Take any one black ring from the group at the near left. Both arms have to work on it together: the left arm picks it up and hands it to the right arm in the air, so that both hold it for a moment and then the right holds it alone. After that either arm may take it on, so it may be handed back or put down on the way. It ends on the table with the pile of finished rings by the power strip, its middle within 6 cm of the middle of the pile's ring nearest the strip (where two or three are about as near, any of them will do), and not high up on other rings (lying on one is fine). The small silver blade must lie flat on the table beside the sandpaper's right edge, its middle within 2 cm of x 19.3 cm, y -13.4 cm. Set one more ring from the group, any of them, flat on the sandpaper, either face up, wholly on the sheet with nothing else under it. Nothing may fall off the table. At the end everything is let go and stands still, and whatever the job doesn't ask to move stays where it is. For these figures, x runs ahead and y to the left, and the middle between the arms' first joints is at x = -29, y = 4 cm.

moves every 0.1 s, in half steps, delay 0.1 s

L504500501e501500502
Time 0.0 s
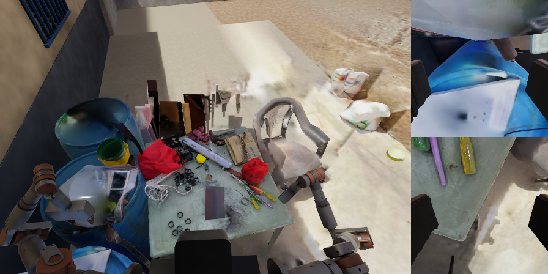C547 R607780396503596528576479562072e643755326 L361731341499600501600501503072e310710320

R499508496 L516500505501502498500e505498509
R498508494 L529502512503506495500e509496516
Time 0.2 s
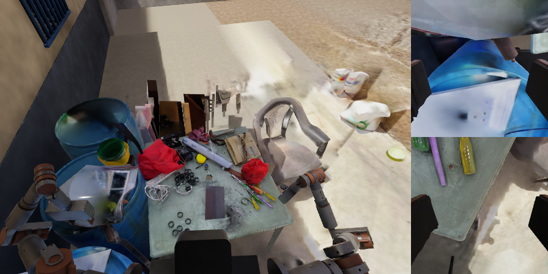C547 R607780396503596528576479562072e643754326 L362731342499600501600501503072e310710321

R499504496 L543502516503508495500e512490526
R498504499 L556502518503508495500e517484536
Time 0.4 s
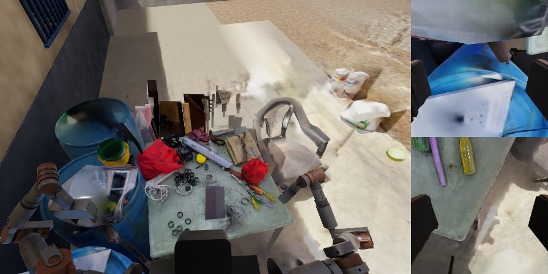C547 R607780396503596528576479562072e643754326 L367732344501600502600499500072e311709324

R498506499 L567500519503510495500e521478542
R499502498 L575500519502512493500e527472546
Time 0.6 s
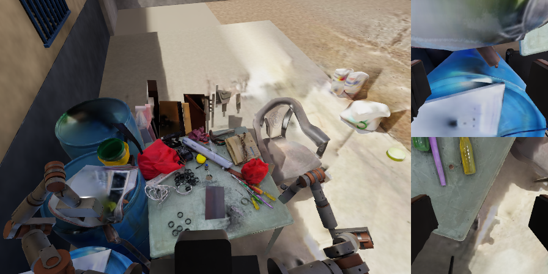C547 R607780396503596528576479562072e643754326 L374732346503600502600497496072e314706328

L581500517502512493500e530468549
L586500513503512495500e533460553
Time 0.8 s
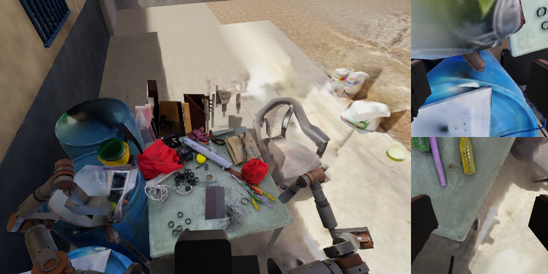C547 R607780396503596528576479562072e643755326 L383732348506600503599494492072e317702334

L589498510501512496500e537450553
L588498507501512496500e539442553
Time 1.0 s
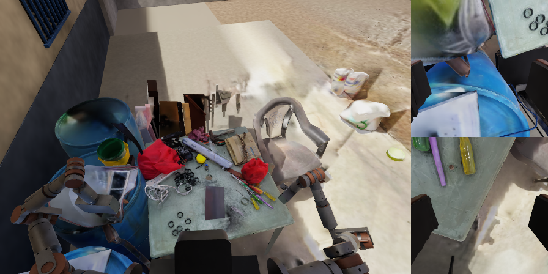C547 R607780396503596528576479562072e643755326 L393732350509600503599492488072e321697339

L586500501501510498500e542436550
L579502497500508500500e546430547
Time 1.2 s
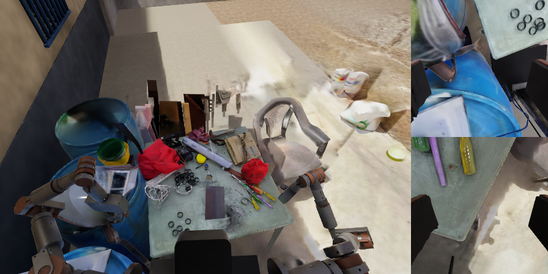C547 R607780396503596528576479562072e643755326 L403732350510599503598490484072e325690345

L572504495499506502500e546422540
L565506493e546416534
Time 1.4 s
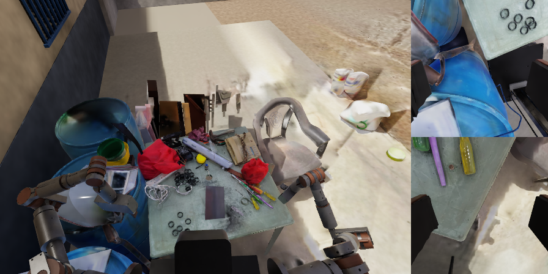C547 R607780396503596528576479562072e643755326 L411733350510600502598491482072e330682349

L555508494499498504500e546414526
L545510497498496507500e548412519
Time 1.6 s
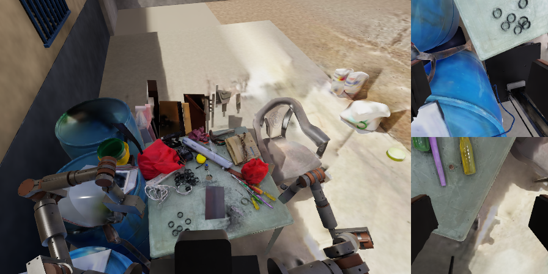C547 R607780396503596528576479562072e643755326 L418734349509600502598492483072e335673352

L535510500500494506500e545412511
L526510503502490506500e542414502
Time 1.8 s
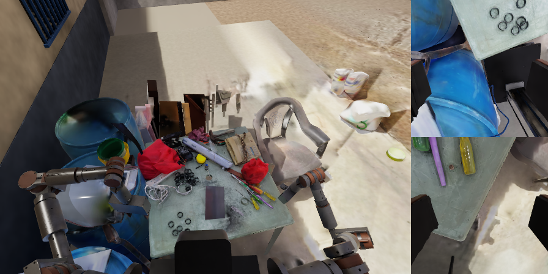C547 R607780396503596528576479562072e643755326 L422735349507600501599494486072e340663353

L518510505502488506500e541418498
L511508509502486508500e539424492
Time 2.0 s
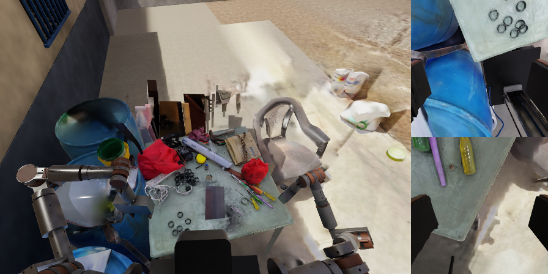C547 R607780396503596528576479562072e643755326 L424736350505600502599495491072e344654353

L505506511502484508500e536428489
L502508512504484505500e531436484
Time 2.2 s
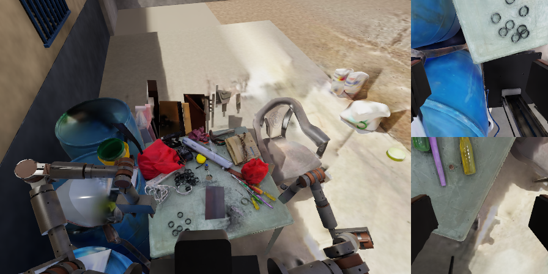C547 R607780396503596528576479562072e643755326 L425737352502600503600498497072e348647352

L498504515505486503500e524446484
L498502513503488503500e520454483
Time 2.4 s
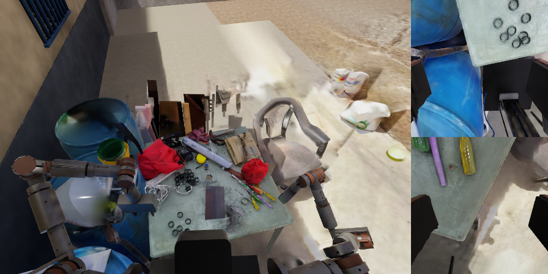C547 R607780396503596528576479562072e643755326 L425738354501600505600499503072e351640350

L497502511502488501500e519464486
L496500507502492501500e512476490
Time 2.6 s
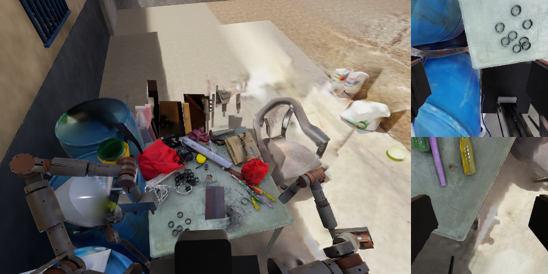C547 R607780396503596528576479562072e643755326 L425738355500600507600500508072e353636349

L499500502e509486495
Le504496499
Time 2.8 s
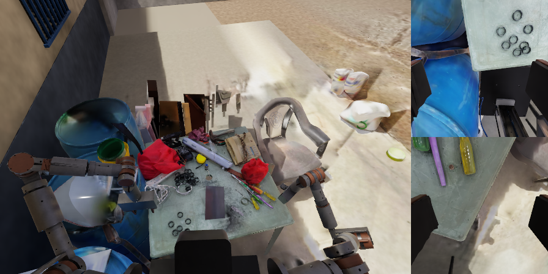C547 R607780396503596528576479562072e643755326 L424738356499600507600500510072e353635348

L501500496
L501500496
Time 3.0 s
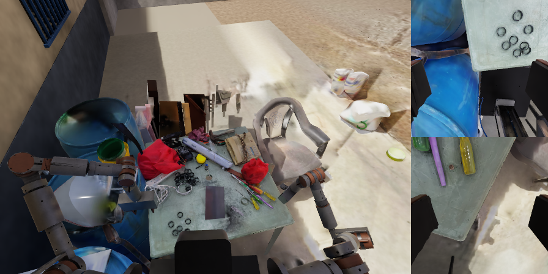C547 R607780396503596528576479562072e643755326 L424738356499600507600500509072e355634348

L503500495
L503500495
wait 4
L509516508502496501500
L518532518504494501500
L527552527509492501500
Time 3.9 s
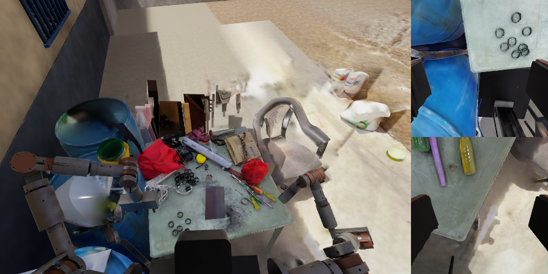C547 R607780396503596528576479562072e643755326 L426741357499600509599500512072e358634350

L536568535511490503500
L543582539512490505500
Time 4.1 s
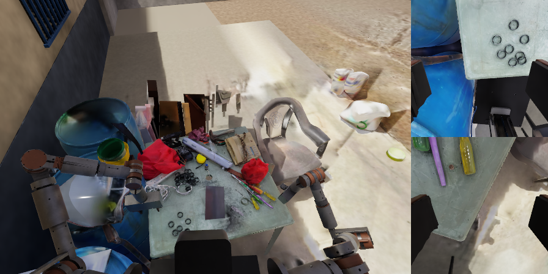C547 R607780396503596528576479562072e643755326 L431748362498599514599500516072e366636354

L549592544514488506500e606546547
L551594543514488506500e609556542
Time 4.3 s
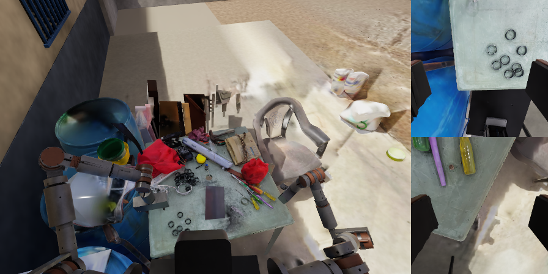C547 R607780396503596528576479562072e643755326 L436758367495598520598501522072e377640358

L553596542514488504500
L551596543514488504500
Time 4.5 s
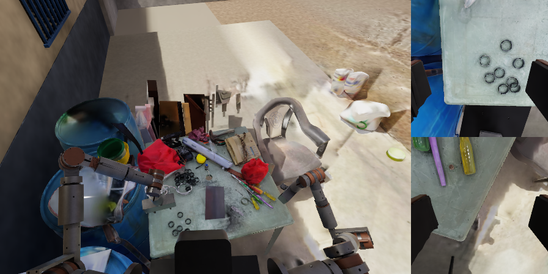C547 R607780396503596528576479562072e643755326 L442768372493597525596500527072e389646362

L551594543514488506500
L543582537512488505500
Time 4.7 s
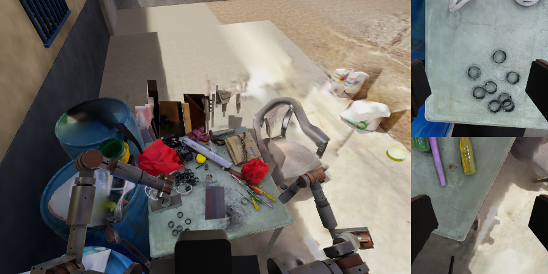C547 R607780396503596528576479562072e643755326 L447778378489595530595500532072e401653363

L539570530509490503500
L528552523507494502500
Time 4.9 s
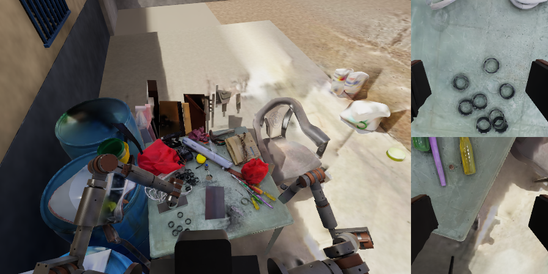C547 R607780396503596528576479562072e643755326 L451785382487593533593500536072e409659364

L519536513505496503500
L508516506
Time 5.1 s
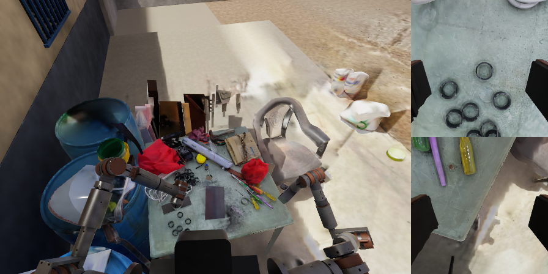C547 R607780396503596528576479562072e643755326 L454789383486593535593500538072e413663364

L502504499
hold
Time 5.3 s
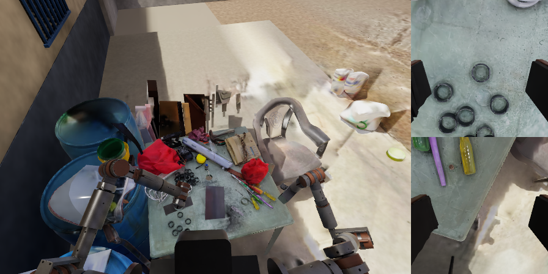C547 R607780396503596528576479562072e643755326 L454790383486593535593500537072e414664364

hold
L501518502500502500476
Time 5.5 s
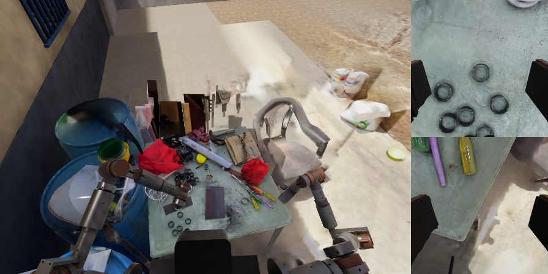C547 R607780396503596528576479562072e643755326 L454790383486593535593500537072e414664364

L501536504499502498476
L501558504500500500493
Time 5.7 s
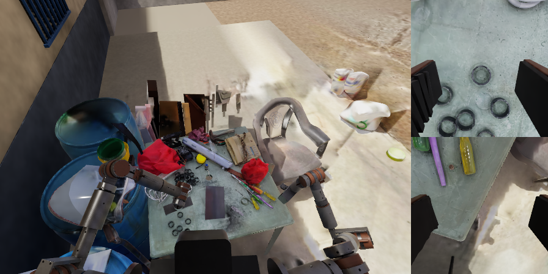C547 R607780396503596528576479562072e643755326 L454793384486593535593500537050e415667364

L502574506
L500570500
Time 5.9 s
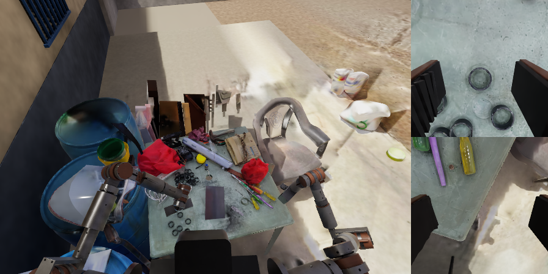C547 R607780396503596528576479562072e643755326 L454801385486592536593500537049e417672364

L498558499
L499538498
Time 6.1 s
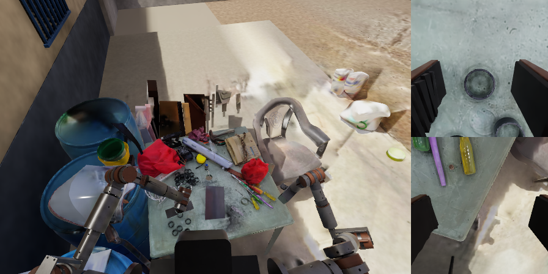C547 R607780396503596528576479562072e643755326 L454807385486592536593500537049e419677364

L499524498
L499516498e492518502
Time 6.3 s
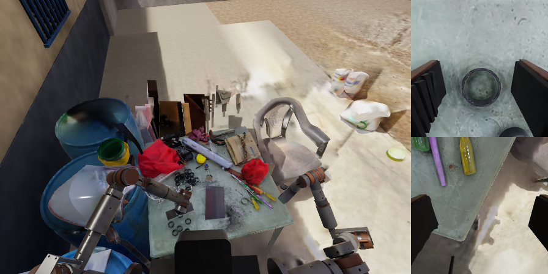C547 R607780396503596528576479562072e643755326 L454810385486592536593500537049e419680364

L499512498e489516504
L501506498
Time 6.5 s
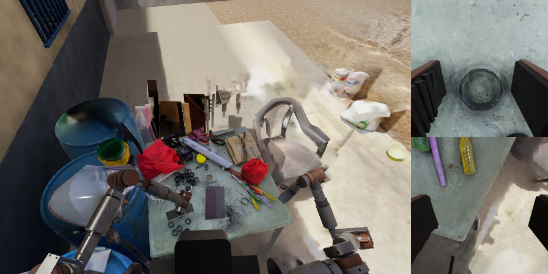C547 R607780396503596528576479562072e643755326 L454812385486592536593500537049e419682364

hold
hold
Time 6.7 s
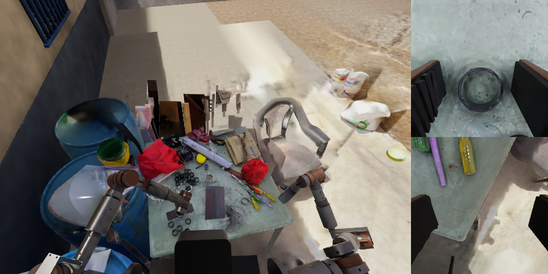C547 R607780396503596528576479562072e643755326 L454812385486592535593500537049e419682364

hold
R479496498502494508490 L500500500499502498473
R460492498503488516490 L500500500499502498473
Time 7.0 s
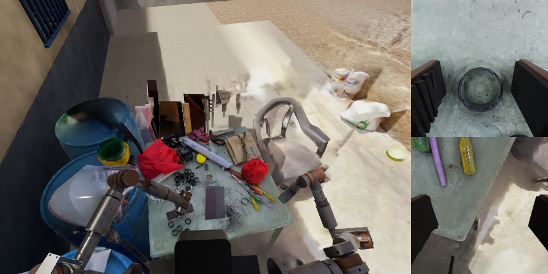C547 R605780396501596528575481563065e643755326 L454812385486592535593500536032e418682365

R436486495506482525500 L498500501500500500491
R415480495508478533500 L500502500500500500491
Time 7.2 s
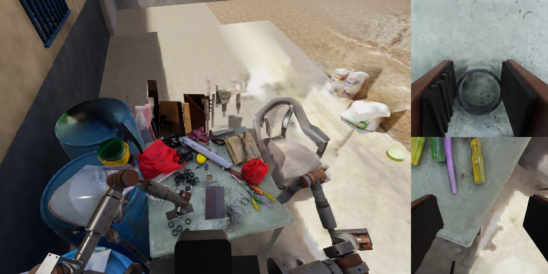C547 R598778396489595530572486568063e641757325 L454812385486593535593500536032e418682365

R397476492508474539500 L500500500500500500491
R386472491510470545500
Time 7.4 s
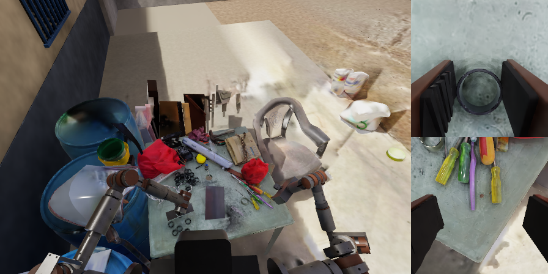C547 R587775395472591531566494575063e638759323 L454812385486592536593500536032e418682365

R383472492510468547500e468526478 L500480500
R384472492508468546500e464524480 L500458500
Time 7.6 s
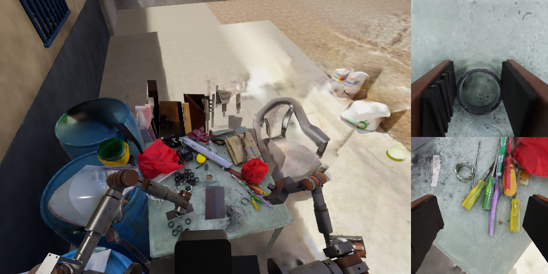C547 R574772394452582530556502583063e635762320 L454811384486593535593500536032e418681365

R384472490508468546500 L509428503501502496490
R382472490510470547500 L518406503501502491490e464432505
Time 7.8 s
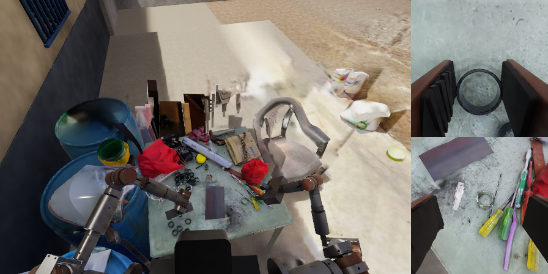C547 R561768394435571526544507590063e630765319 L455804384488593535593499536032e415676365

R381472488510470547500 L540396509508504477490
R383470488508468546500 L563394508510508465490
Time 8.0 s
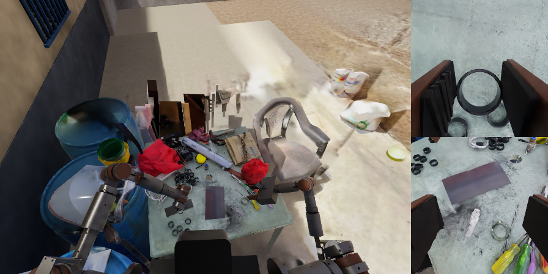C547 R548766392421558520531510595063e623767317 L459793384496593537593491535032e411668365

R382468490508468546500 L567392509512510463490
R381466493508468548500 L572394509512510459490
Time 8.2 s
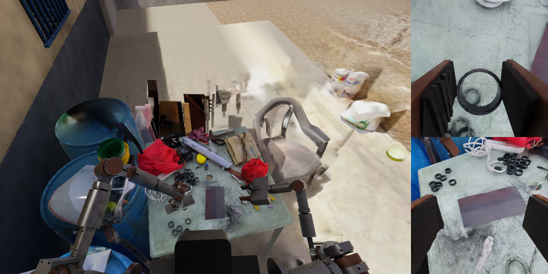C547 R535763391410542510516511598063e614769317 L467781385511591541592476530032e405661365

R384468490508468546500 L572394509512510459490
R384468490508468546500 L573394507513510460490
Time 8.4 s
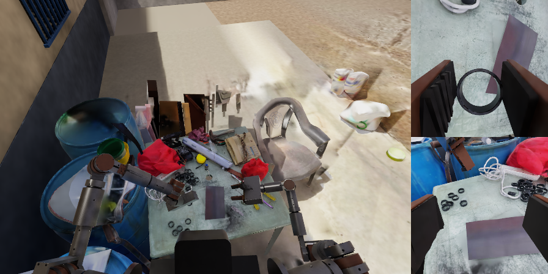C547 R523760390403526500502509600063e605769319 L475770386527586544588460525032e399656365

R399470491509472541500 L562408506512508465490
R412472493507476536500 L556422506509508468490
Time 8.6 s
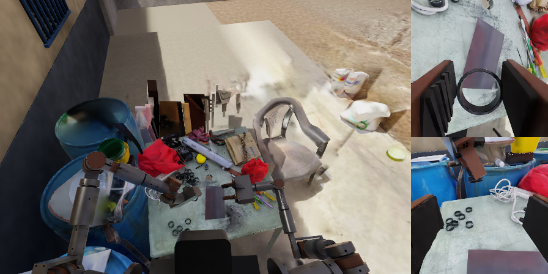C547 R511757389401509490490504599063e596767323 L482759387540579548582446520032e394654364

R436478497503484524500 L539444505506506477490
R456486499503490516500 L526462503504504486490
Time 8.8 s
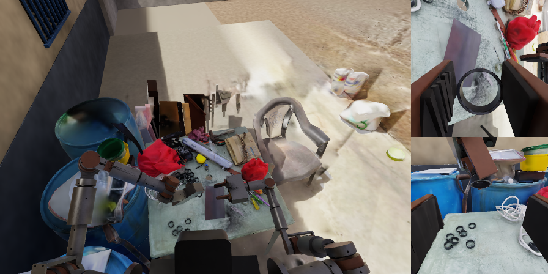C547 R504754388402500483483502598063e590766326 L487752388548573549577438516032e391654365

R479492500502494508500 L513482500502502493490
R496496501 L502496499
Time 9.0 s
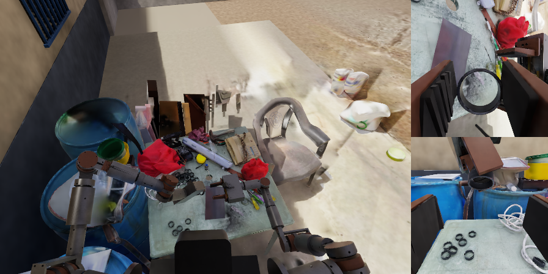C547 R502754388402497481481500598063e588765327 L489750388550571549576436515032e390654365

hold
hold
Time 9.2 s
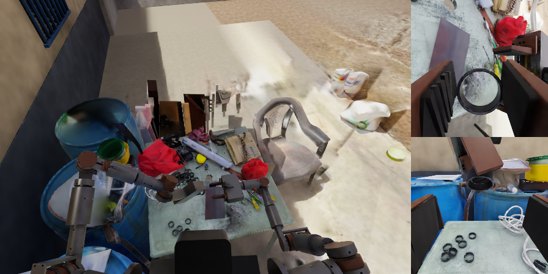C547 R501753388402497480480500598063e587764328 L489750388551571549575436515032e389654365

hold
R486498496500500500489
R472496492500500500489
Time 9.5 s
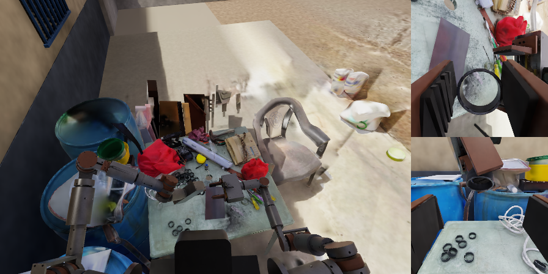C547 R501753388402497480480500598055e586764327 L489750388551571549575436515032e389654365

R461494489
R452492487
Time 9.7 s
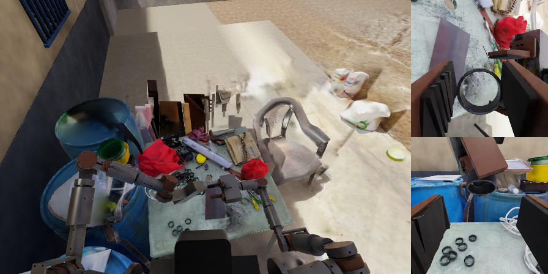C547 R496753387402497480480500598052e584764327 L489750388551571549575436515032e389654365

R461494489
R472498492
